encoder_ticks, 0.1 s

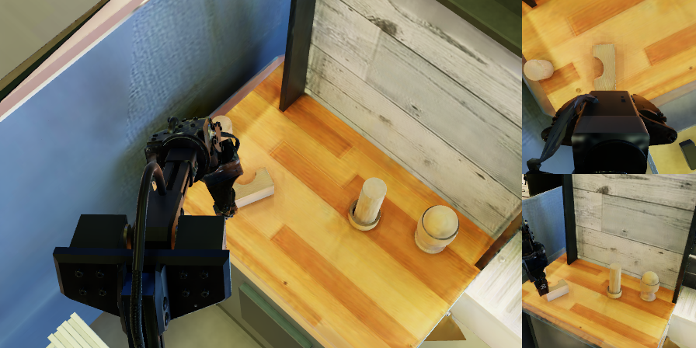R joints 44 29 15 -7 41 73, 267 231 61, 13 -3 -99, -41 -91 -2, 50. Camera 59 -49 844, 30 30 -91, 70 -71 0
2548,2373,2220,1966,2515,2879,50

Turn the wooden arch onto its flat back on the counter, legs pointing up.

2572,2389,2217,1907,2507,2930,51
